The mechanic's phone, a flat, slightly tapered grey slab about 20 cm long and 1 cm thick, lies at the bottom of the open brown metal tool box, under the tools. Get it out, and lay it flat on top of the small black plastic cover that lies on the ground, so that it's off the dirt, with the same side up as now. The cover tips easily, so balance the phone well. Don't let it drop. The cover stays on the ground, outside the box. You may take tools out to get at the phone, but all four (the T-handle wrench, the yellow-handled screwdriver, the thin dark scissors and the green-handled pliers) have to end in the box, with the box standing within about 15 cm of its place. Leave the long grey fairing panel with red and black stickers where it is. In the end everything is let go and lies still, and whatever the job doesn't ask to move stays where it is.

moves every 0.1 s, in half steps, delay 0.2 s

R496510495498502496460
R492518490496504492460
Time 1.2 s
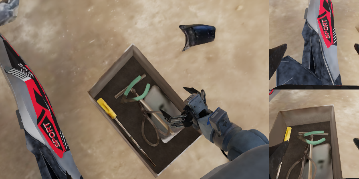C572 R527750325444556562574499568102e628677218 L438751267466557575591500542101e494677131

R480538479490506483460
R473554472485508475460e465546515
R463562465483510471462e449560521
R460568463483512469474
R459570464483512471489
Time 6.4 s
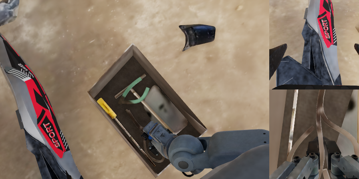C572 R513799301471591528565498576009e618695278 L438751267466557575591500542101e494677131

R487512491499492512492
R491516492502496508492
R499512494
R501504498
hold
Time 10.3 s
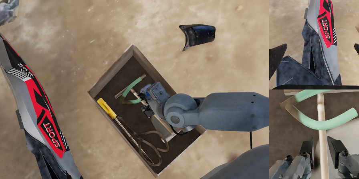C572 R508802334468590531576505565024e611691297 L438751267466557575591500542101e494677131

hold
hold
hold
R500500500499500502476
R500504500499500502476
R500504500500500500485
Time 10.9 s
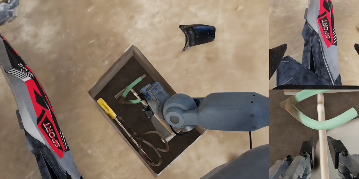C572 R508802333469590531576504565020e611691298 L438751267466557575591500542101e494677131

R500502500500500500489
R502502501500500500489
R502502501500500500489
R502508501
R502508501
R499504497
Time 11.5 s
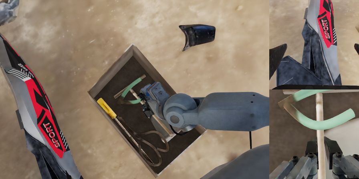C572 R508802333469590530576505565012e611691298 L438751267466557575591500542101e494677131

R496508495
R490506490500504500490
R489502485
R483500479499506502490
R483500479
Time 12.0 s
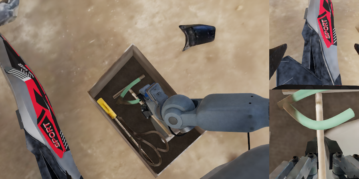C572 R507802333469590531577504564012e610692297 L438751267466557575591500542101e494677131

R484502481
R486504488500502500490
R486506488500504500490
R483504483
R480502479498502503490e487506501
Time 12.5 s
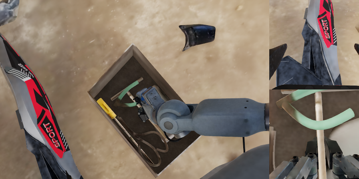C572 R505803331471590533579503561012e608695295 L438751267466557575591500542101e494677131

R478504480
R483504479
R485504480
R486500478
R486498478
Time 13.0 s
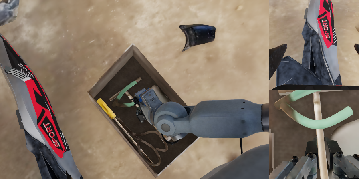C572 R504803331472589535581502559013e606695295 L438751267466557575591500542101e494677131

R500500500500500500490
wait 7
R501492503
R501482506
R499474509498502499490
R493468517498506499490
R476474517499516502490
R461484514501524506490
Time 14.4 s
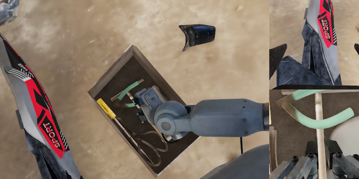C572 R505801330474591532581503559012e606695295 L438751267466557575591500542101e494677131

R453492504501528506490
R463498504499528502490
R472504505499522502490
R477506509501516503490
R490512510502508501490
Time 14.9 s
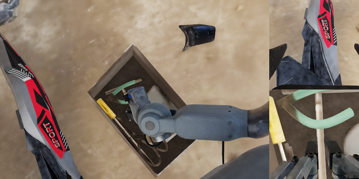C572 R496800330479591536591505541012e598701291 L438751267466557575591500542101e494677131

R494514508
R499508509
R499500509
R499500509
R499500509
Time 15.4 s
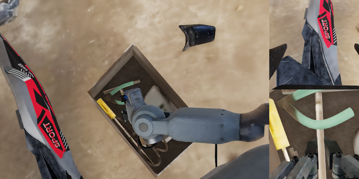C572 R494802330480591537593506537012e594703289 L438751267466557575591500542101e494677131

R502498508
R502498508
R502498508
R502500508
R502500508
R502498508502502501514
R502498508502502501510
R504492505501500498508
R506488502
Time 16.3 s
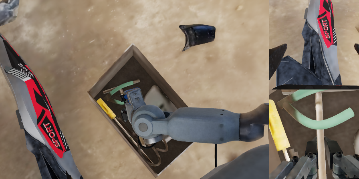C572 R494802330479591537593507536016e594703289 L438751267466557575591500542101e494677131

R512470496
R520456492
R535462495506496492500
R547472503510490485500
R573488514517482473500
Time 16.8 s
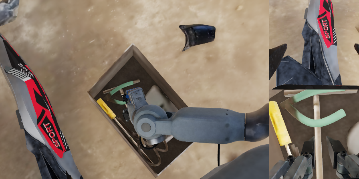C572 R496796329481591537593505537021e597702290 L438751267466557575591500542101e494677131

R589496522521478463500
R596502527523476460500
R594500529524474461500
R588500524521476463500
R577500522517480468500
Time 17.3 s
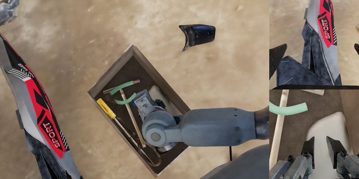C572 R515794333497587550582474551021e602699292 L438751267466557575591500542101e494677131

R552500519515488479500
R539500514510492485500
R519500508505496493500
R512498508e502494511
R505498506
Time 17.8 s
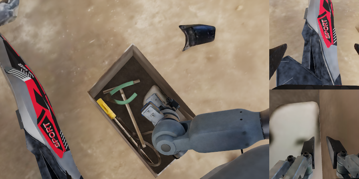C572 R529795336507580559568452556021e605696294 L438751267466557575591500542101e494677131

R504496508
R503496507
R504496508
R503498507
R503498507
R504498505
R504498505
R504498505
R504498505
R504498505
R504498505
R502498504
hold
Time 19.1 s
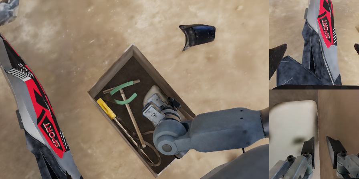C572 R530795337507580560567452556021e606695296 L438751267466557575591500542101e494677131

hold
hold
R504506505501500498480
R506512509502500497480
R506522512502500494487
R505528511502498494500
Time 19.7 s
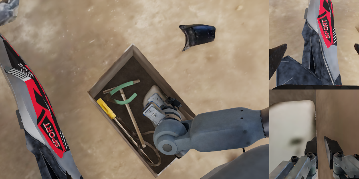C572 R531795338508579561567450555007e605695296 L438751267466557575591500542101e494677131

R505526511e484500513
R507522507502500497500e485498514
R501516506
R502514501
R500512500
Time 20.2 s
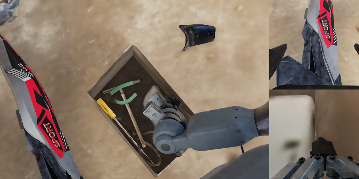C572 R532800340511577562565447555000e602696297 L438751267466557575591500542101e494677131

R500510500
R497506498
R493504495
R487502491e487500508
R479502485e483502507
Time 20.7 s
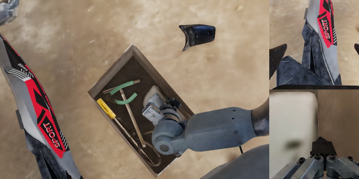C572 R532802340512577562565446554000e601697297 L438751267466557575591500542101e494677131

R472502481
R474504477
R478504480
R479504481
R486504485
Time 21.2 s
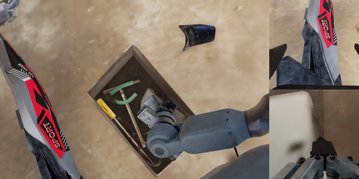C572 R528802338512577563565446554000e597698297 L438751267466557575591500542101e494677131

R492504490
R495504489
R495504489
R496504492
R496504492
R496504492
R496504492
R496504492
R491504489
R487504484
R489504485
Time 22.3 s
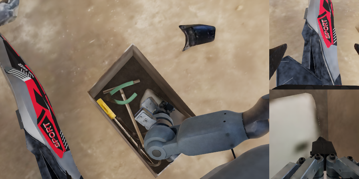C572 R527802337512577563564446554000e596699297 L438751267466557575591500542101e494677131

R494504488
R497492493
R497480493
R484474501493498514500
R475478507486496527500
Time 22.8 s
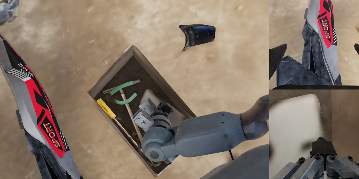C572 R525801335511577562564447555000e596699297 L438751267466557575591500542101e494677131

R465474515483496535500
R453472516480496540500
R454472517481496538500
R463472518483496535500
R474480513489498524500
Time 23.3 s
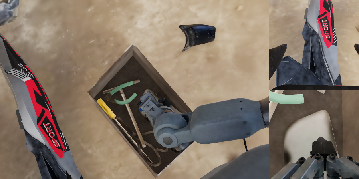C572 R516797335487586549573474564000e606691302 L438751267466557575591500542101e494677131

R485486514494500515500
R491492506497500508500
R503496507
R502498504
R501498506
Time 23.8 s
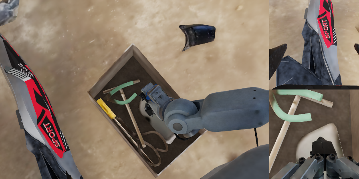C572 R511794337473586542574491566000e612686305 L438751267466557575591500542101e494677131

R501498506
R501498506
R502498504
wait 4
R496504502502500501540
R495508504502500504540
R494514501502502504540
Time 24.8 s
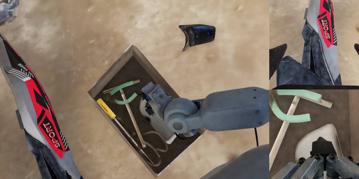C572 R511794337473586542575491566000e612686305 L438751267466557575591500542101e494677131

R497518498502502504540
R495518497504502505540
R498518499504502505540
R498520496501502506536
R497520498501500506523
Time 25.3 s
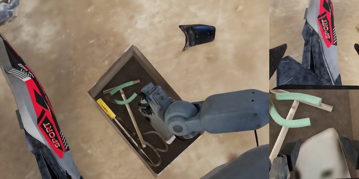C572 R509796339469583546576493564072e611687304 L438751267466557575591500542101e494677131

R498522499501500503512
R499522497
R499524497499500502500
R499526497
R505526496499500502500
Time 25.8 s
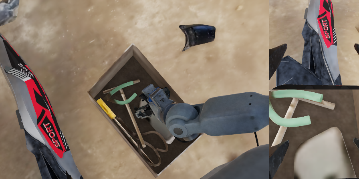C572 R508800340467582547577495564101e610689302 L438751267466557575591500542101e494677131

R505524493
R510520490
R513514485
R512510482
R514508483
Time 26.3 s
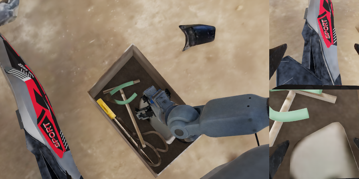C572 R510805339466582546577496564101e609690301 L438751267466557575591500542101e494677131

R508504488
R505502493
R501500496
hold
hold
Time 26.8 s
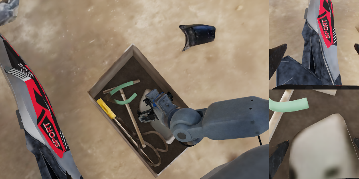C572 R511806337466582546577496564101e610690300 L438751267466557575591500542101e494677131

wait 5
R500502500499500502460
R500500500499500502460
R504504501498500499460
R504504501498500499460
R504502501498500499460
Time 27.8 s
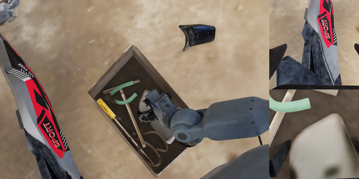C572 R511806336465582546577497564094e610690300 L438751267466557575591500542101e494677131

R503494502
R502486501
R498474503
R494468508
R485452511502506501490
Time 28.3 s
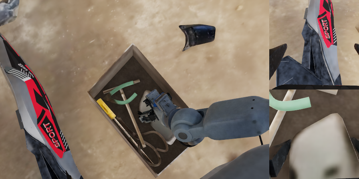C572 R511805336465582545577497564094e611689301 L438751267466557575591500542101e494677131

R478436514502508501490
R468424514501508503490
R468420514501508503460
R475440512501506503460
R480460508501502503460e502504494
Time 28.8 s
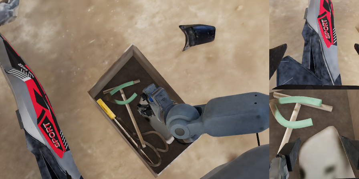C572 R509792338469583547580496560061e613687302 L438751267466557575591500542101e494677131

R500500500500500500460
R500500500500500500472
R501500498498500499487
R496494502
R497496505
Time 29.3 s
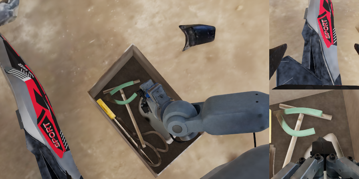C572 R507786338469582548581496559000e613687302 L438751267466557575591500542101e494677131

R498498503
R498498503
R501508503500498500540
R501516503498496499540
R503528502498496496540
R504534501498494496540
R504536498498492496540
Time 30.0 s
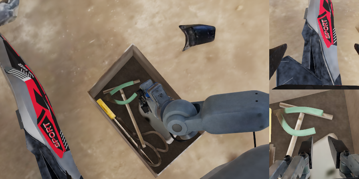C572 R506787338469583547580497560026e613687302 L438751267466557575591500542101e494677131

R507536500499494494540
R504536501499494494536
R503536499498494496523
R503534502497494498512
R503530502
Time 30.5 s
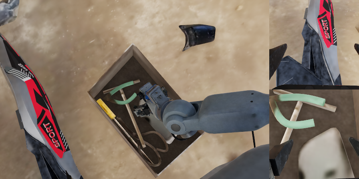C572 R508796338469585543576494565094e610689302 L438751267466557575591500542101e494677131

R503528502498496499500
R502528501
R503522499497498501500
R505518496
R511512491497498501500
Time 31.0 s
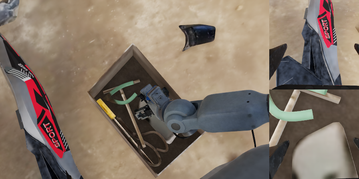C572 R509803338469586541574495567101e609689302 L438751267466557575591500542101e494677131

R517508485
R519506484498496499500e516500487
R514504483e515500486
R510502490
R504500498
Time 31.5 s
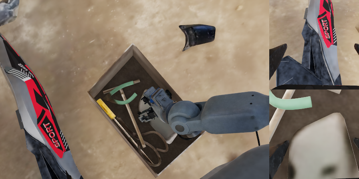C572 R512806336468586539572496569101e611689301 L438751267466557575591500542101e494677131

hold
hold
R500500500502500501460
R500500500500500500460
R501502498500500500460
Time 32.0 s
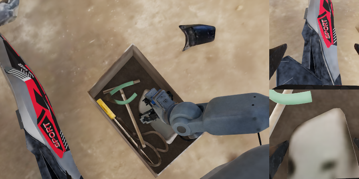C572 R512806335468586539572496569098e611689300 L438751267466557575591500542101e494677131

R501502498500500500460
R501502498500500500460
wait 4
R500494500503500502490
R499488502507500505490
R496480502509500508490
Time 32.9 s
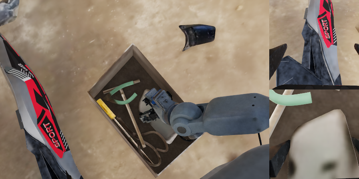C572 R512805335467586539572496569095e612689300 L438751267466557575591500542101e494677131

R496476502510500510490
R493474503510500510490
R493474503510500510490
R491468506513500514490
R488464506514500515490
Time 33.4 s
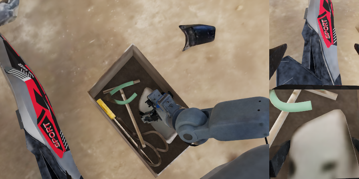C572 R512801336461580546573496569095e615688299 L438751267466557575591500542101e494677131

R481470514511500512490
R471474524509500508490
R462476537507500507490
R453476548505500506490
R452474549505500506490
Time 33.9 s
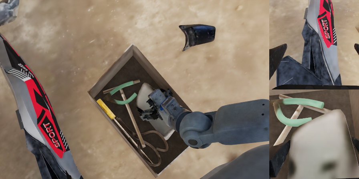C572 R510796338455572553573495568095e616687298 L438751267466557575591500542101e494677131

R453472548505500506490e480514501
R458464537499506502490e481512499
R467456531495514497490
R470454518496512499490
R472460512497506501490
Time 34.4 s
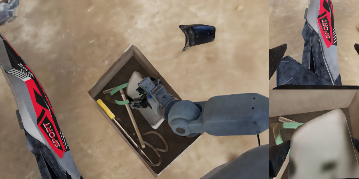C572 R500790348456571555575495566095e611690299 L438751267466557575591500542101e494677131

R488480506
R488486506
R492492504
R494492505
R495492504
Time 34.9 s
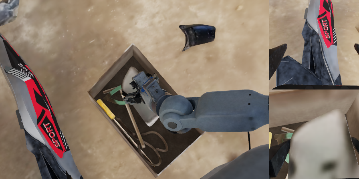C572 R497785350459572555577496563095e609691300 L438751267466557575591500542101e494677131

R495492504
R495492504
R495494504
R497494505
R497494505
R495494504
R495494504
R496496502
R496496502
R496496502
R496496502
R496496502
R498496503
R498496503
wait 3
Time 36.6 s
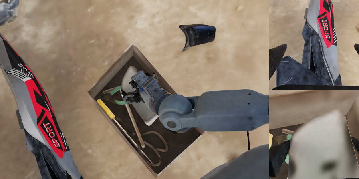C572 R497785350459572556577496563095e609691300 L438751267466557575591500542101e494677131

hold
R502490501497504501490
R502482504496506499490
R504458508492512497490
R506440512489516495490
R510426524489520495490
R521428534487522494490
R547456555491516496490
